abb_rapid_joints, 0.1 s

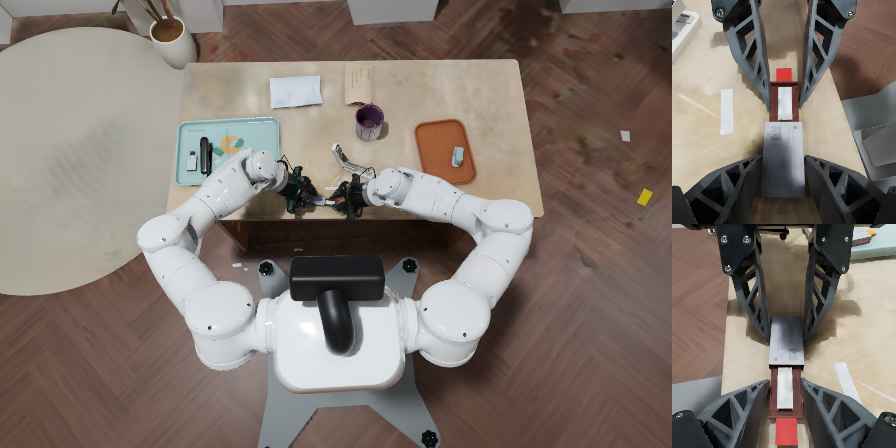R joints -26 -49 -12 -87 50 10 24, 400 10 16, 11 71 -70, 99 -15 1, 23. L joints 36 -48 -10 -75 -20 7 -58, 411 75 12, -9 -59 -80, -99 15 0, 30. Camera -39 -3 1189, 30 0 -95, -1 -100 -1
T_ROB_R: MoveAbsJ [-26.1,-49.5,-12.5,-86.5,49.6,10.3,23.8], vmax, fine, tool0;
T_ROB_R: g_MoveTo 23.2;
T_ROB_L: MoveAbsJ [36.0,-48.4,-10.5,-75.1,-19.9,7.1,-57.5], vmax, fine, tool0;
T_ROB_L: g_MoveTo 30.4;

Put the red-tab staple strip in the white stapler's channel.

T_ROB_R: MoveAbsJ [-26.2,-49.6,-12.4,-86.4,49.6,10.3,23.7], vmax, fine, tool0;
T_ROB_R: g_MoveTo 5.1;
T_ROB_L: MoveAbsJ [36.1,-48.3,-10.4,-75.0,-19.9,7.3,-57.4], vmax, fine, tool0;
T_ROB_L: g_MoveTo 20.2;
